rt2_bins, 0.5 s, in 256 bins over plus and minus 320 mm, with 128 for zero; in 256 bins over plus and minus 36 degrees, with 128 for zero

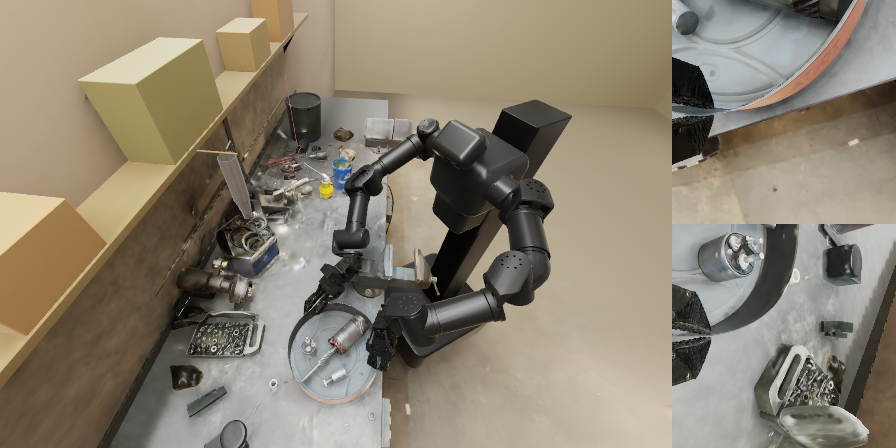R 687 83 74, 82 17 -55, 23 -97 3, 4. L 550 352 65, 9 17 -98, -64 77 8, 5. Camera 793 544 1060, -30 -61 -74, -90 44 0

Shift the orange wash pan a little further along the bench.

0 128 128 127 128 128 128 255 128 128 127 128 128 128 255
